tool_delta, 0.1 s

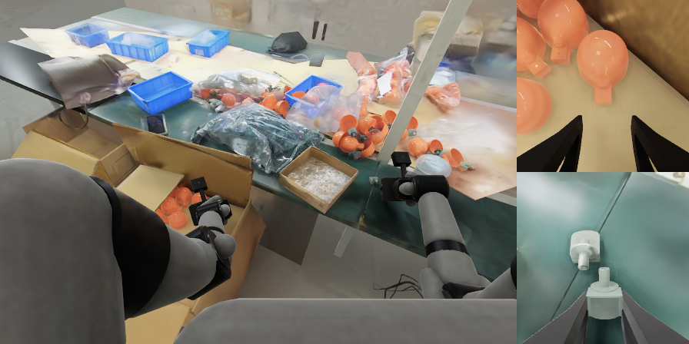R 411 628 526, 1 77 64, 100 1 -3, 25. L -183 732 521, -27 75 61, 92 1 40, 40. Base. Camera 650, 0 72 69, 100 0 0

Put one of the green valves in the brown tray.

R523496477497500501475 L500500500500500500499
